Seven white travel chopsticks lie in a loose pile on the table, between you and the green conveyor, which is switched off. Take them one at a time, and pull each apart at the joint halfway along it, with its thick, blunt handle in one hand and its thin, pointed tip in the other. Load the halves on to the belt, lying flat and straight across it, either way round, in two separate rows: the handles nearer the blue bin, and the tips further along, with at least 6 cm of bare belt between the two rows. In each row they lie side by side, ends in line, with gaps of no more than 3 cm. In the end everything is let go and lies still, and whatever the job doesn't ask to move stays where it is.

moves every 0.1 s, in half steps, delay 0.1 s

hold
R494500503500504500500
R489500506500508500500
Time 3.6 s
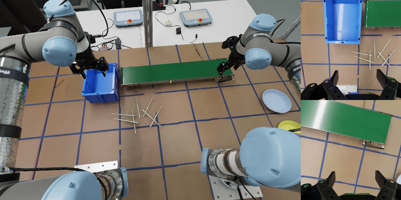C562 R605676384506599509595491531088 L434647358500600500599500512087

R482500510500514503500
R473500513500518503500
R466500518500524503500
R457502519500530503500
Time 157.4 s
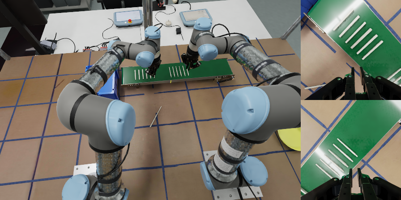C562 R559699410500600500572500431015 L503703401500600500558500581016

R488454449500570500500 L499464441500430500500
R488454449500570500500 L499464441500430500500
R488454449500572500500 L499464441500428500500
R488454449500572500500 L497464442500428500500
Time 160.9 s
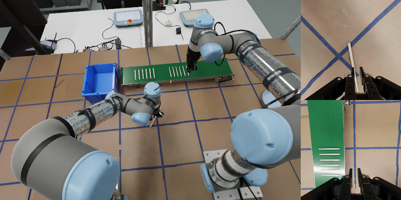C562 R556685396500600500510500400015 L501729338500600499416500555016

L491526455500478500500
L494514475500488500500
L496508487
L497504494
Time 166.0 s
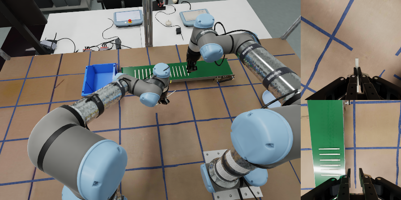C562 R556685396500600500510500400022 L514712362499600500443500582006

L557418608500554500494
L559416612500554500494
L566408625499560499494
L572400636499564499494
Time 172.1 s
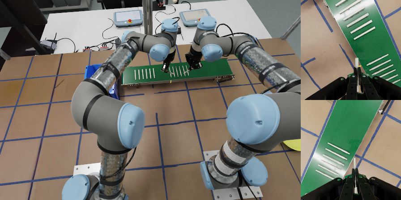C562 R562695407500600501559500419004 L522694402500600500542500591006

R512532534500454500497 L482534530500546500494
R512534534500454500497 L481534532500546500494
R512534534500452500497 L481534532500548500494
R512532534500454500497 L481534532500546500494
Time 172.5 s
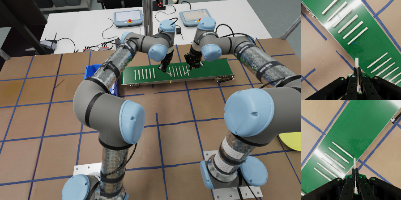C562 R563699411500600501573500432004 L519698406500600500559500581006

R512534534500454500497 L482534533500546500494
R511534535500452500497 L482534533500548500494
R512534534500454500497 L482534533500546500494
R512534534500454500497 L482534533500546500494
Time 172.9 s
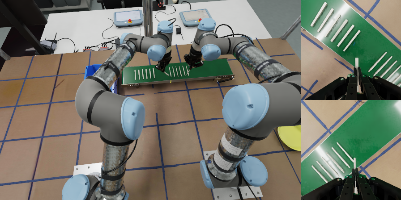C562 R565702414500600501584500445004 L518701409500600500572500569006

R512534534499454501497 L482534533500548500494
R512532534497454500497 L481532532500546500494
R512534534499454499497 L481534532500546500494
R512534534499454499497 L481534532500546500494
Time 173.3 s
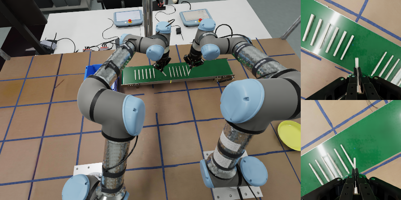C562 R566706418500600501593500463004 L516705413500600500584500554006

R511534532500454500497 L481532532500544500494
R509526525500466500497 L486526526500536500494
R508524524500468500497 L486524523500532500494
R507522521500470500497 L488524521500530500494
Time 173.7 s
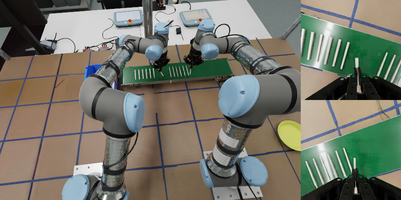C562 R567709422500600501598500480004 L514709416500600500593500538006

R507522521500470500497 L488524521500530500494
R507522521500470500497 L488522521500530500494
R506520520500474500497 L490520519500526500494
R506520517500478500497 L490520516500524500494
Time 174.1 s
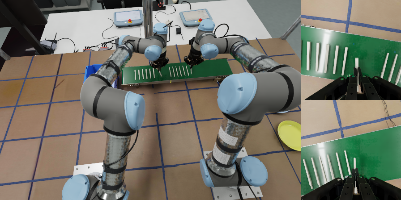C562 R568712424500600501600500492004 L512711418501600500597500526006

R505520515500480500497 L492518514500520500494
R506518514500482500497 L492518514501518501494
R504518513500484500497 L493518513501516501494
R504516513499486499497 L493516513501514501494
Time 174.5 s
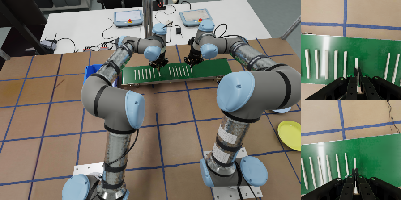C562 R569714426500600501600500502004 L511713420500600500599500517006

R503516511499486499497 L495516511499514501494
R503514508497488500497 L495514509499512501494
R503514506499492501497 L496514507499508501494
R503514503 L496514504
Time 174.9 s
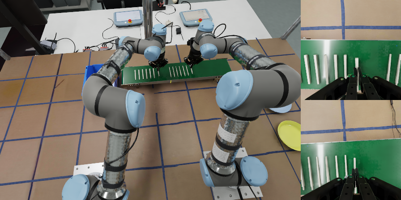C562 R569715427500600501600500507004 L511715421500600500599500511006

R501514501 L497514503
R501514501 L497512503
R500514500 L499512501
R500514500499498499497 L499512501
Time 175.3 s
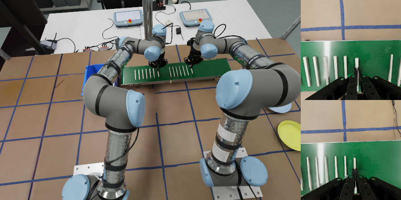C562 R569716428499600501600501508004 L511716422500600500599500510006

R500514500 L499512501
R500514500 L499514501500502500494
R500514500 L497514500
R500514500 L497514500
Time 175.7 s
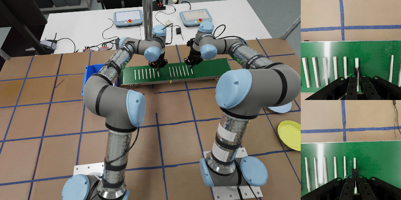C562 R569717428500600500600500509004 L511717422500600500600500510006

R500512500 L497514500
R499514499 L500514500
R499514499 L500512500
R500512497 L500510500
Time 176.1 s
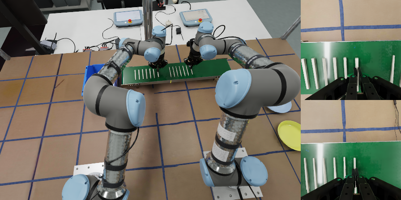C562 R569718428500600501600500509004 L510718422500600500600500509006

R500510497 L500508500
R500508497 L500508500
R500506497 L499506499
R499506499 L499504499
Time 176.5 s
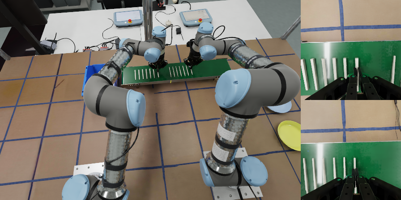C562 R569719428500600501600500509004 L510718422500600500600500509006

R499506499
R499504499
hold
hold
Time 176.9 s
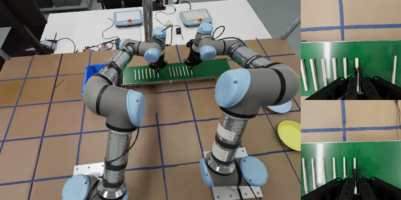C562 R569719428500600500600500509004 L510719422500600500600500509006

hold
hold
R500498500500500500514 L501498501500500500514
R500498500500500500511 L501498501500500500510
R500498500500500500511 L501498501500500500510
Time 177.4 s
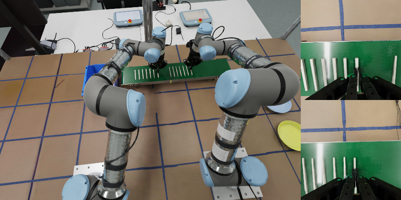C562 R569719428500600500600500509004 L510719422500600500600500509006

R500500500500500500511 L501498501500500500510
R501476499 L501478499500500500507
R501452496 L501456496
R502406480 L501410479
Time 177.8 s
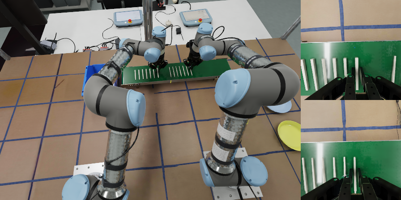C562 R569719427500600500600500509015 L510718422500600500600500509016

R504364467 L504368465
R505346457 L505344455
R506338453 L507338449
R505376463 L505374460
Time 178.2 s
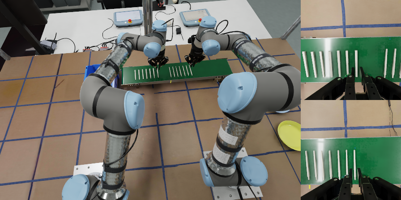C562 R569704423500600500600500509015 L510703418500600500600500509016

R504414476 L505412472
R503450486 L502448483
R503472494 L503472491
R503486497 L501486496
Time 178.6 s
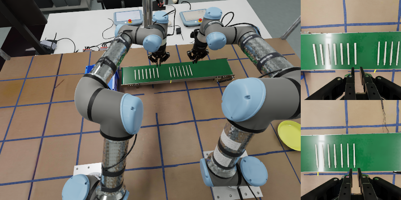C562 R570694420500600500600500509015 L511693415500600500600500509016

R503490500
R501494501 L501504501
L500508503
L500510503
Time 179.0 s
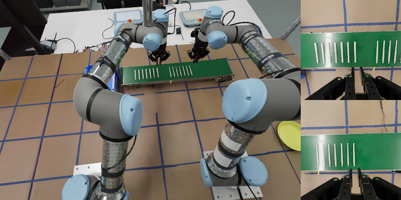C562 R570693420500600500600500509015 L511691414500600500600500509016

L500510503
L499510501
L499510501
L500508500
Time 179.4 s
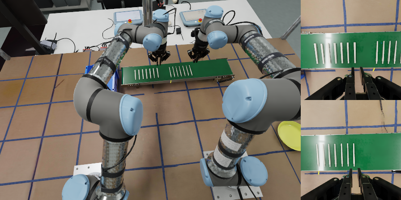C562 R570693420500600500600500509015 L511691414500600500600500509016

L500504500
hold
hold
hold
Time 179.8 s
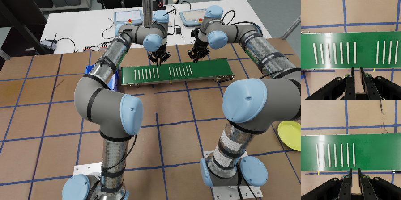C562 R570692420500600500600500509015 L511693414500600500600500509016

hold
hold
hold
hold
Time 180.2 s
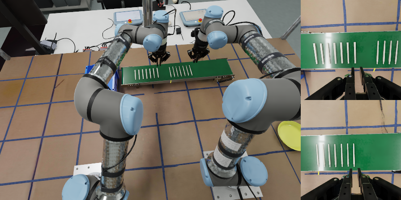C562 R570693420500600500600500509015 L511693414500600500600500509016

hold
hold
hold
hold
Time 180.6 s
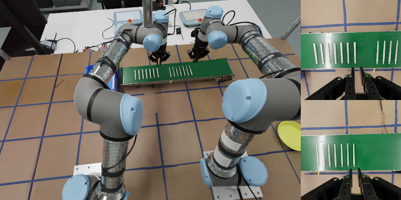C562 R570693420500600500600500509015 L511692414500600500600500509016

hold
hold
hold
hold
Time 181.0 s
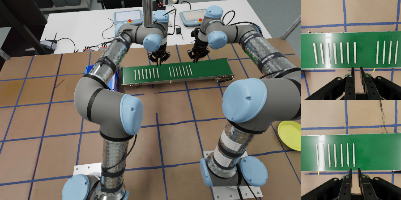C562 R570693420500600500600500509015 L511692414500600500600500509016

done
